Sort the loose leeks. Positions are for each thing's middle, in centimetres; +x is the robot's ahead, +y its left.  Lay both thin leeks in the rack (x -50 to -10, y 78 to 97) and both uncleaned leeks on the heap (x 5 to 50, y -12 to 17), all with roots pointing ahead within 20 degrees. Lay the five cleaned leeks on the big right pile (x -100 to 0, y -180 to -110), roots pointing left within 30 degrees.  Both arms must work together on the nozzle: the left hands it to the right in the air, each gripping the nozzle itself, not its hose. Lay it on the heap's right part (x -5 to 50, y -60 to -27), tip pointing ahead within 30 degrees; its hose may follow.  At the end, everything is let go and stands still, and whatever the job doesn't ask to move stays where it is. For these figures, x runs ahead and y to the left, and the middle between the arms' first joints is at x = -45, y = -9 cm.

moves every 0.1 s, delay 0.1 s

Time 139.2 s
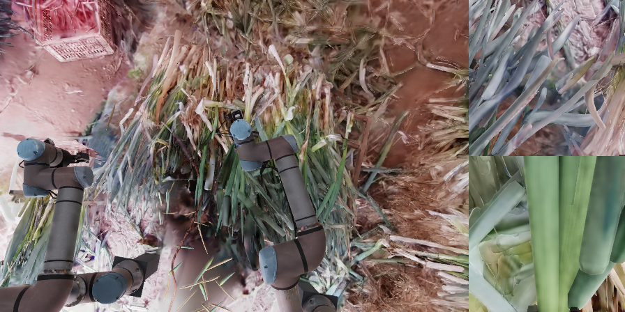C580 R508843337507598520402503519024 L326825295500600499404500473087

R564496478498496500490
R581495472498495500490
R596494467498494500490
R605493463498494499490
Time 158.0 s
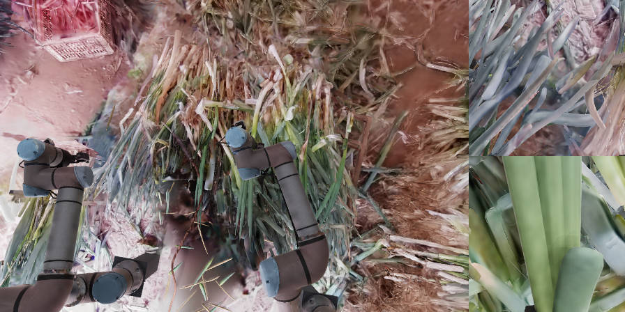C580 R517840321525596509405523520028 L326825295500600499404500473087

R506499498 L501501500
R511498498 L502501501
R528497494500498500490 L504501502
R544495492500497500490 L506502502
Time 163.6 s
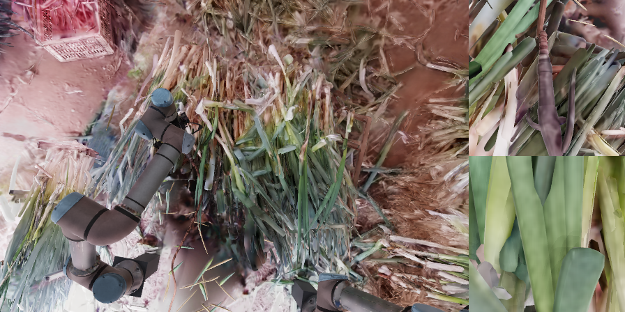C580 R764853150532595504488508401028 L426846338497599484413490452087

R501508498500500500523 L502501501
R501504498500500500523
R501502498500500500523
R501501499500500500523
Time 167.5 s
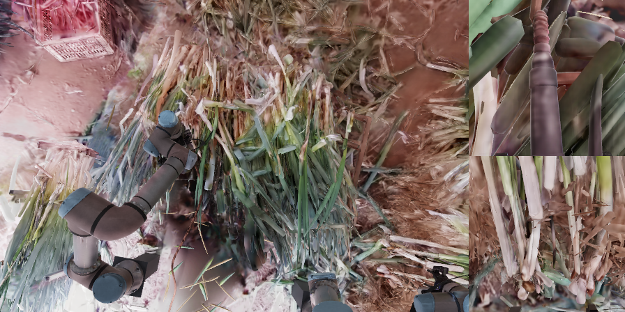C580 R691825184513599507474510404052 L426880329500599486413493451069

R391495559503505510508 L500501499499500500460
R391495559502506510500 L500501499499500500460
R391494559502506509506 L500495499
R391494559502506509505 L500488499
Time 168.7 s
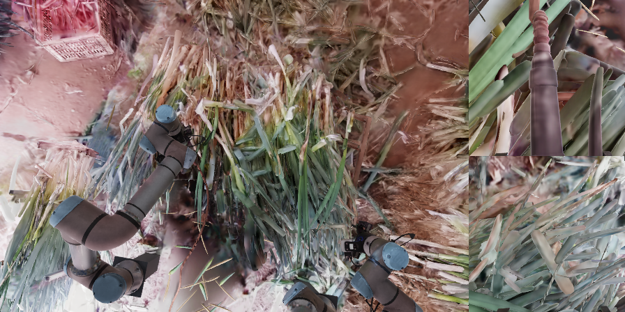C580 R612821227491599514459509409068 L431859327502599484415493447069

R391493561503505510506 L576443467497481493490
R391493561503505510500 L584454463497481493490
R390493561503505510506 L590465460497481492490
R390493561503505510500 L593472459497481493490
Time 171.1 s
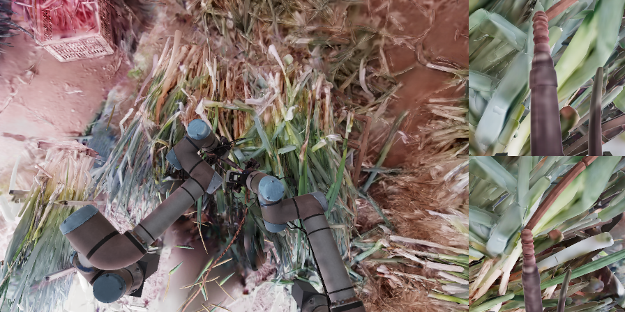C580 R498814288463589528440500420087 L481837306522596483440500420069

hold
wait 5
R499505500501500501500
R497509502
R494523505502500504500
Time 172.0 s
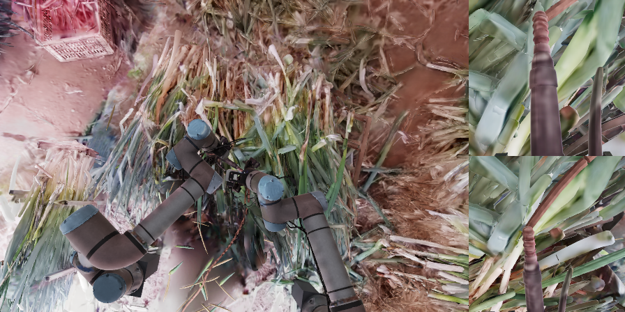C580 R498814289463588529440500420087 L481837306522596483440500420069

R491536507503499506500
R488546510504499507500
R486552513505498507500
R484552515504499505500
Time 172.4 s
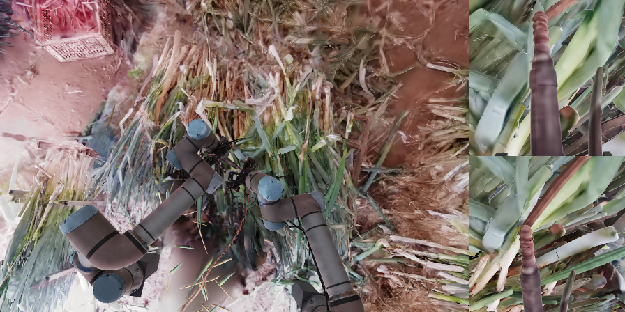C580 R496821291459586531440500420087 L481838306522596483440500420069

R482550515502499504500
R483543514
R483537511
R486529509
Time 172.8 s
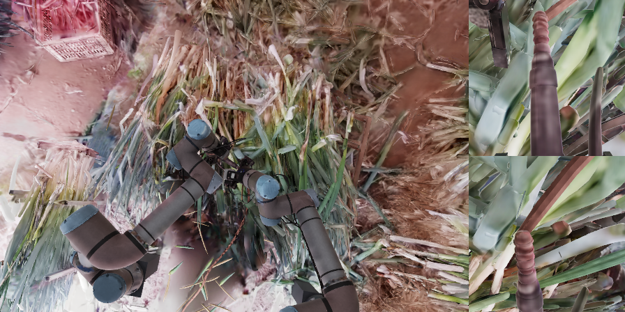C580 R492833294456584532441500419087 L481838306522596483440500420069

R488522508
R492515505
R495510503
R497505502500500500460
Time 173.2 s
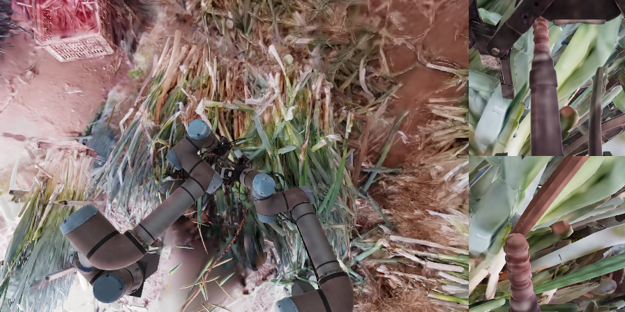C580 R489839296455583532441499419087 L480838306522596483440499420069

R499503501500500500460
R499501501500500500460
hold
R500500500500500500460
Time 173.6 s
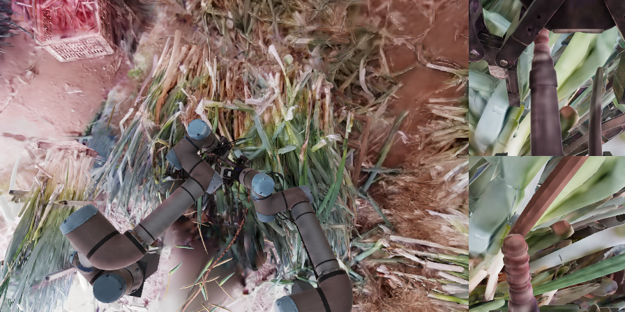C580 R488840297455583532441499419079 L480838306522596483440499420069

R499500499500500500460
R499500499500500500460
R499500499500500500460
R499500499500500500460
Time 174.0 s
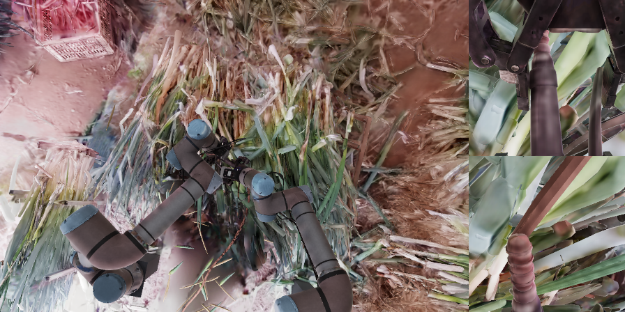C580 R488840297455583532441500419061 L480838306521596483440499420069

hold
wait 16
L501499501500500499519
L501499501500500499519
L501499501500500499519
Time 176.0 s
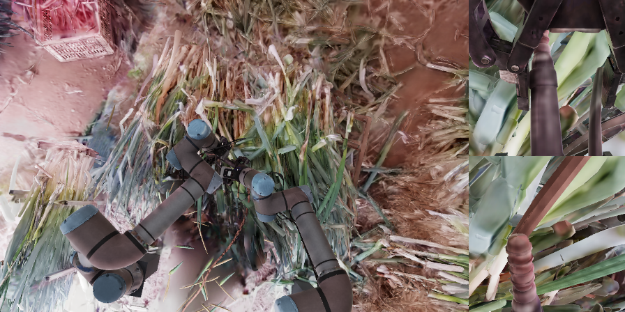C580 R488840297455583532441500419061 L480838306521596483440499420069

L501499501500500499519
L501500501500500500517
R502501500
R502501500
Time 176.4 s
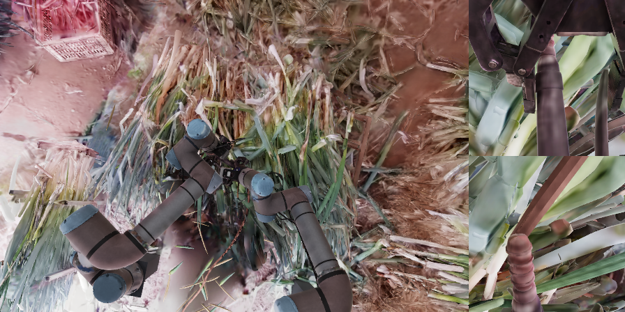C580 R488840297455583532441499419061 L481838306522596483440500420088

R502501500
hold
hold
hold
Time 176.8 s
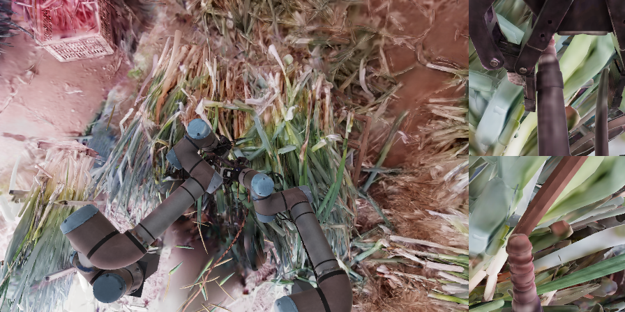C580 R488840296455583532441499419061 L481838306522596483440499420088

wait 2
L499495500
L497489501
L494474504
L491459507
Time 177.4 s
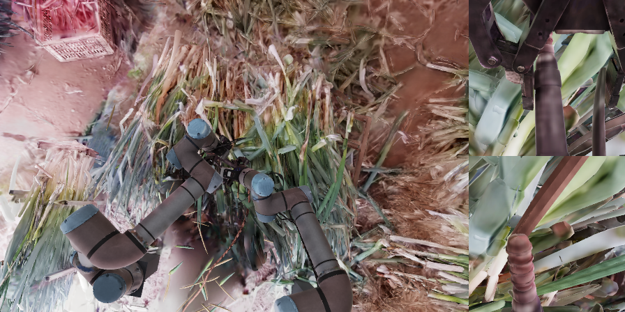C580 R488840297455583532441500419061 L480837306521596483440499420088

L485442510
L480430511501501500500
R505499501500503500490 L466433509502504500500
R511500503499506500490 L454438506503507501500
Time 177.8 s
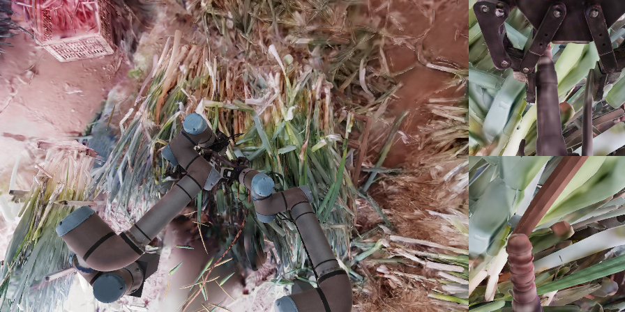C580 R488840297455583532441500419061 L477826308521596483440499420088

R528500506497514499490 L433452500504512501500
R543502509496522498490 L417463496505516502500
R563502513494531497490 L402471492506520503500
R577502515492539497490 L393478489507522503500
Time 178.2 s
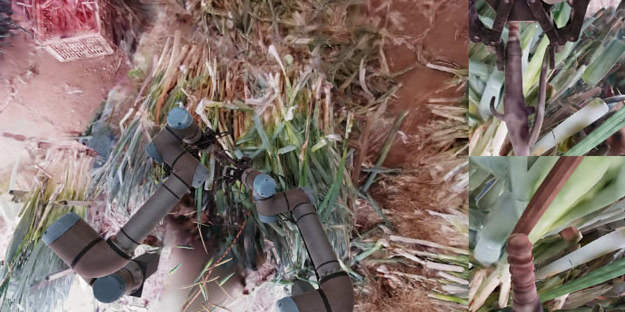C580 R494840298459584535433499426061 L463813309519597484433501426088

R588503517491544497490 L387481487507523504500
R594503518491547497490 L385483485507523504500
R597503518490548496490 L383486483507522504500
R598503518490549496490 L383488482507522504500
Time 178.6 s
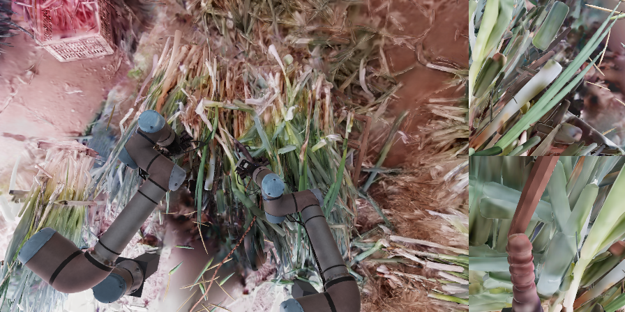C580 R513840303475588541412496453061 L437808306513598487420502440088

R599503517490549496490 L383491480507521503500
R599502518491550496490 L383493479506521503500
R595505517491547496490 L383495478506520503500
R590510516492545496490 L383497477506519503500
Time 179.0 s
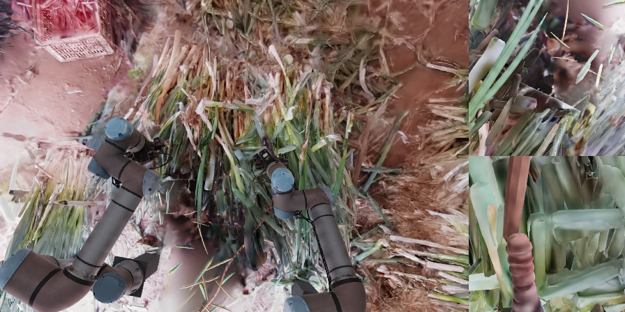C580 R537841307495592539400497492061 L408806301508599490410503455088

R574524512493536497490 L383498476506519503500
R559535509494528498490 L383499476506519503500
R542547505496518498490 L386499476506518503500
R528555503498511499490 L388499476505518503500
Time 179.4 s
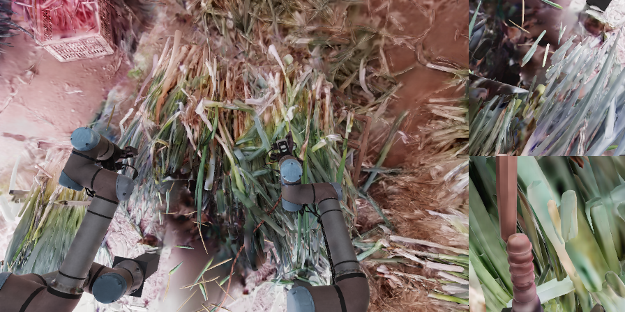C580 R555845311509594533403501524061 L380805295504600494404502471088

R518554501499506499490 L400499478505516503500
R512553499499503500490 L411499481504514502500
R507544499 L432500485504511502500
R505536499 L449500488503508501500
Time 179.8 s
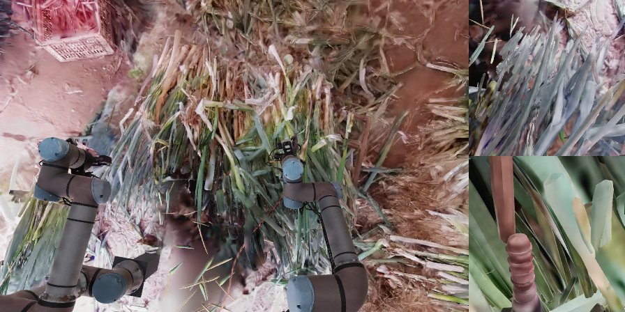C580 R561857312512594532405501531061 L356805290501600498401501484088

R503528499 L468500492502505501500
R502523499 L481499495501503501500
R501516499 L490499497
R501511499 L495499498
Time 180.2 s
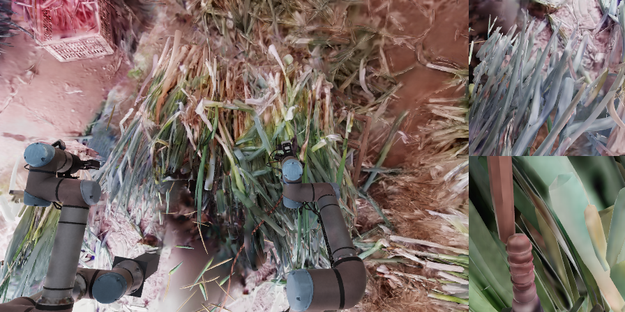C580 R561864312511594531405501531061 L346805288500600499401500489088

R501507499500500499516 L497500499
R501505499500500499516
R501504499500500499516
R500503499499500500516
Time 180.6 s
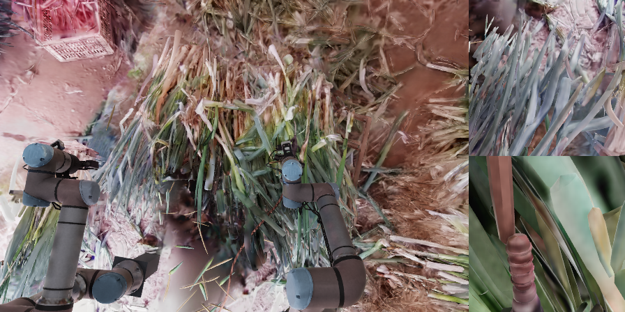C580 R562866312512594532405501531061 L345805287500600499401499490088

R499502499499500500516
R499502499
hold
hold
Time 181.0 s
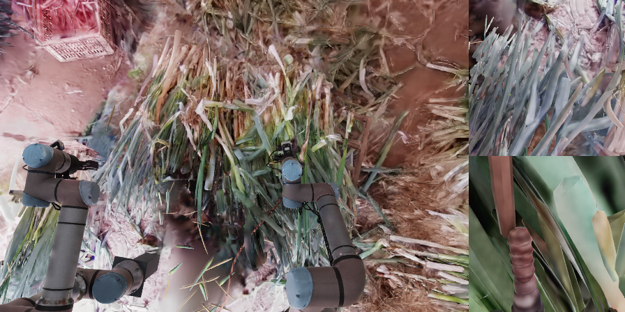C580 R562867311512594531405502531077 L345805287499600499401499490088

hold
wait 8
R499494498
R499489496
R496472491
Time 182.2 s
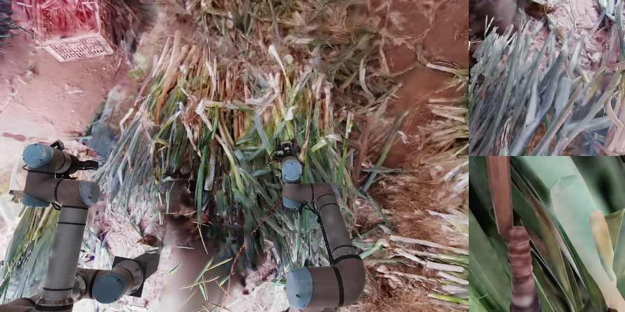C580 R562866312512594531405502531077 L345805287500600500401499490088

R494458485
R485443480
R476433477500499499500
R456435480500498498500
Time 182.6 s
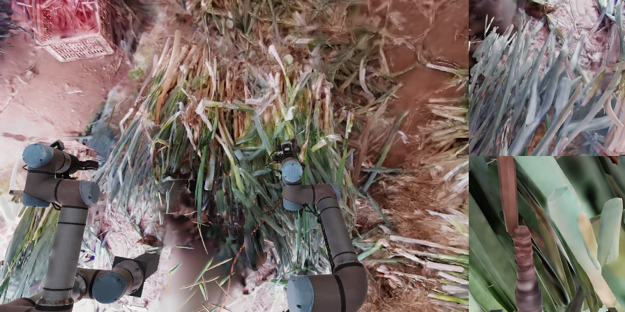C580 R560857309512594531405502531077 L345805287500600500401500490088

R439441484500497496500
R418452492500496495500
R403462496500496494500
R392473500500495493500
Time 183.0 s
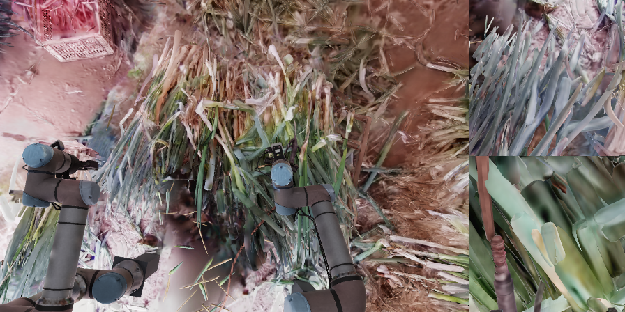C580 R547843305514594531404504529077 L345805287500600499401499490088

R385483501500495492500
R382494502500495492494
R380502503500495492494
R380513503500495492485
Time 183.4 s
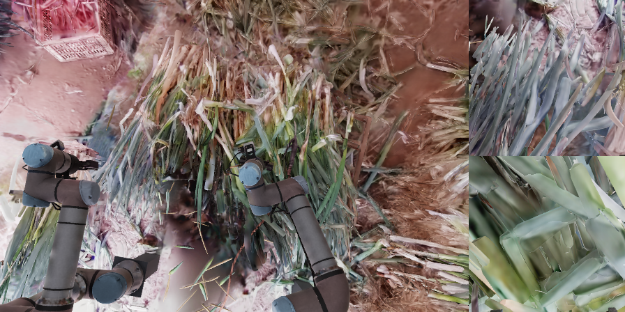C580 R520837305518593532404510525077 L345805287500600499401499490088

R381522503500495492485
R383531503500494492478
R384538502500494492482
R387541502500494492477
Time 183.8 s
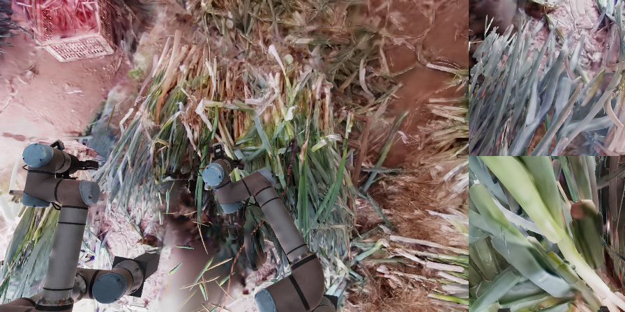C580 R491842306523592533404516521064 L345805287500600499401499490088

R389543502500495492482
R401540502500495493481
R412537501499496494486
R432530500499497495488
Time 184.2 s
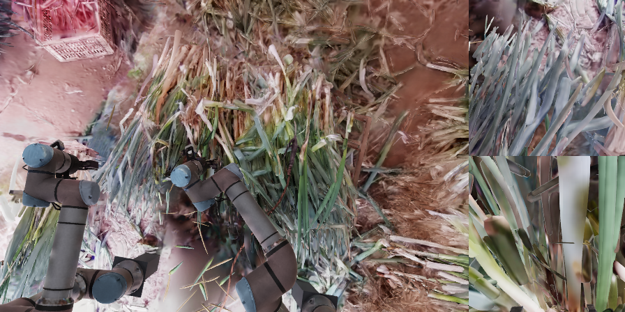C580 R467850306526590534404522517049 L345805287500600499401499490088

R449523499499498496493
R468516499500499498495
R482510499
R491506499
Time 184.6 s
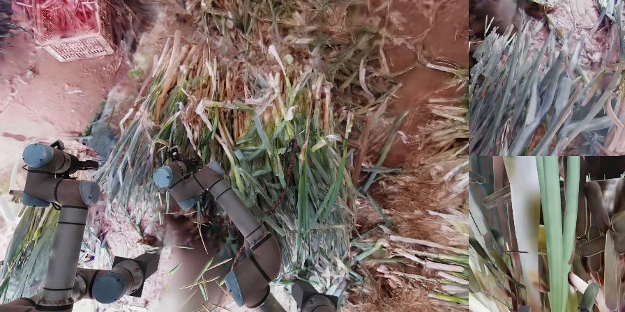C580 R451857306529589535404525515037 L345805287500600499401499490088

R496504499
R498503499
R499502499
R500502499
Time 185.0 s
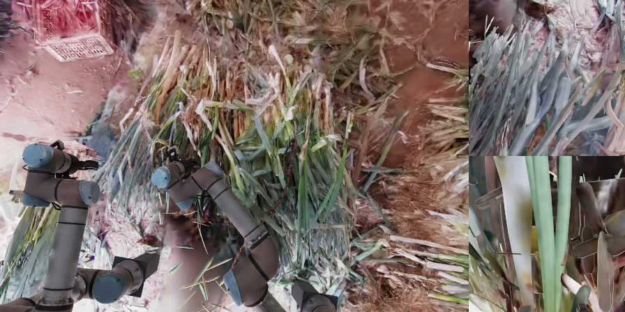C580 R449857306529589535404525515037 L345805287500600499401499490088

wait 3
R502506502499499499500
R504512504
R508528509497497500500
R513541514497496500500
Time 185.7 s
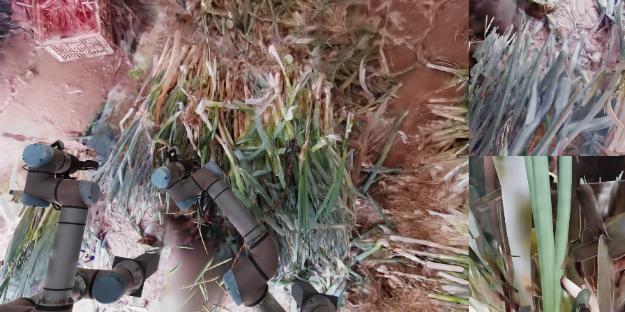C580 R449859306529589535404526514037 L345805287500600499401499490088

R517551518497496501500
R519557520497497501500
R517551519
R515545517
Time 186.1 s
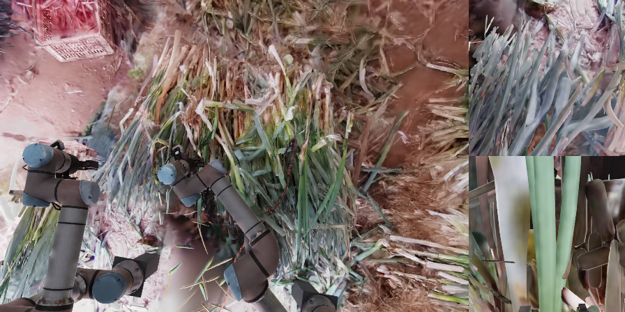C580 R452870310528590534404526511037 L345805287500600499401499490088

R512535513
R510528511
R508521508
R506516507
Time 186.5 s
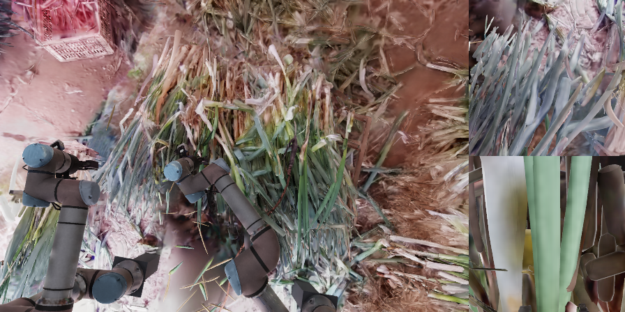C580 R455879313527590533404526510037 L345805287500600499401499490088

R505511505
R503507504
R502504503500500500464
R502502502500500500464
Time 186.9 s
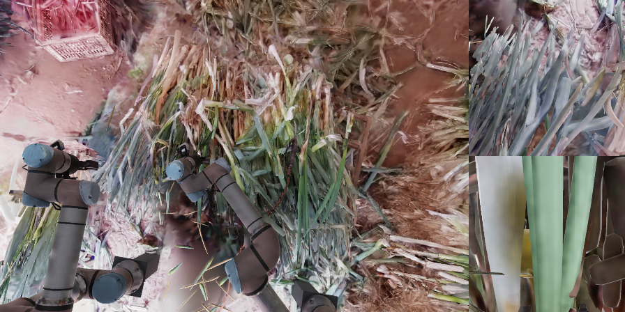C580 R456882314527590533404526510037 L345805287500600499401499490088

R502502502500500500464
R502501501
R501502501500500500471
R501499499500500500478
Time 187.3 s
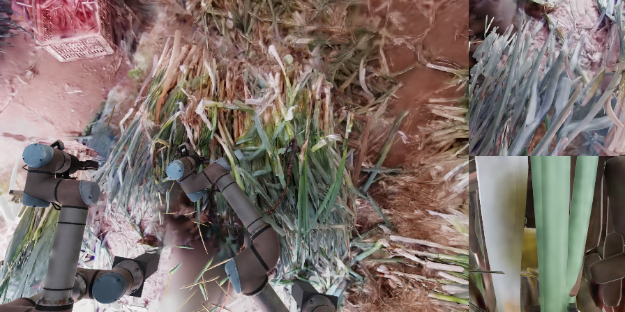C580 R456882315528590533404526510022 L345805287500600499401499490088

R501499499500500500479
R501499499500500500479
hold
hold
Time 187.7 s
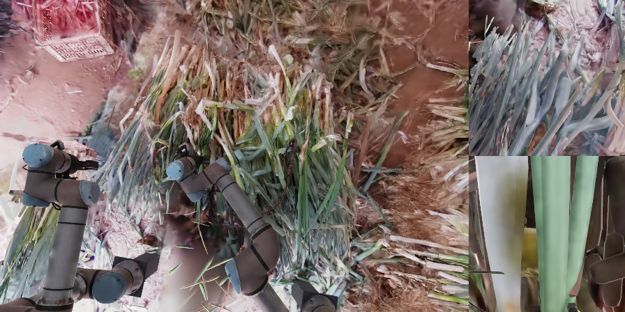C580 R456882315527590533404526510021 L345805287500600499401499490088

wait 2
R501494500
R501489500
R501474500
R502459500
